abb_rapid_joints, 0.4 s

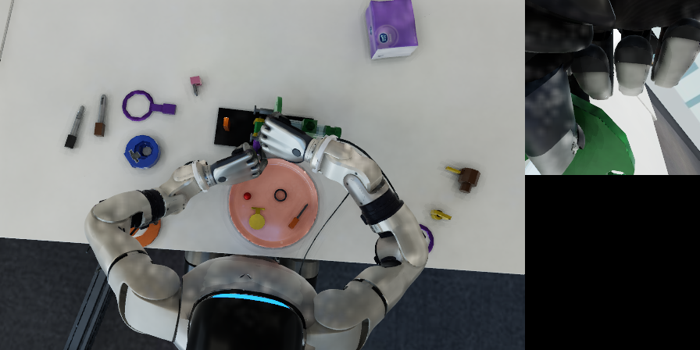R joints -39 -45 42 -5 -90 -31 -14, 323 -13 127, 67 11 -73, 6 -99 -10, 13, tips -10 -85 122, -12 -110 122, -1 -82 78, 13 -84 73, 29 -88 66. L joints -33 46 -89 10 79 36 39, 288 27 32, 59 -38 -71, -5 -90 43, 14, tips 22 78 130, 19 104 130, 20 80 83, 32 82 74, 44 86 63. Camera 132 -11 899, 12 2 -99, 13 -99 0
T_ROB_R: MoveAbsJ [-39.1,-45.0,41.7,-4.9,-89.8,-31.0,-13.6], vmax, fine, tool0;
T_ROB_R: g_MoveTo 13.2;
T_ROB_R: Set_thumb [-9.5,-84.6,121.9];
T_ROB_R: Set_index [-11.5,-110.1,121.8];
T_ROB_R: Set_middle [-1.3,-82.3,77.8];
T_ROB_R: Set_ring [13.1,-84.4,73.5];
T_ROB_R: Set_little [28.5,-88.4,66.3];
T_ROB_L: MoveAbsJ [-33.3,45.8,-89.3,10.5,79.4,35.9,39.4], vmax, fine, tool0;
T_ROB_L: g_MoveTo 14.0;
T_ROB_L: Set_thumb [22.2,78.1,130.2];
T_ROB_L: Set_index [19.3,104.5,129.8];
T_ROB_L: Set_middle [19.5,80.1,82.5];
T_ROB_L: Set_ring [32.1,82.4,74.2];
T_ROB_L: Set_little [44.3,85.8,63.2];

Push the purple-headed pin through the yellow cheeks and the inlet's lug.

T_ROB_R: MoveAbsJ [-38.9,-45.3,41.4,-5.8,-89.4,-31.1,-13.3], vmax, fine, tool0;
T_ROB_R: g_MoveTo 16.8;
T_ROB_R: Set_ring [13.1,-84.4,73.4];
T_ROB_L: MoveAbsJ [-33.3,46.4,-89.4,9.6,79.6,36.0,39.0], vmax, fine, tool0;
T_ROB_L: g_MoveTo 22.7;
T_ROB_L: Set_thumb [21.5,74.7,131.7];
T_ROB_L: Set_index [19.2,105.6,130.3];
